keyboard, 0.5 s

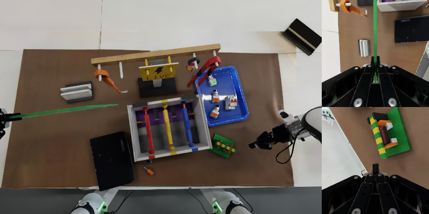R 458 722 -84, -58 68 -45, 52 73 44, 0. L -317 326 24, 1 98 19, 14 18 -97, 6. Camera 866, 2 99 15, 100 -2 0

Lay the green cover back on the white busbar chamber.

L> d104 f69 s42 i21 j4 x6
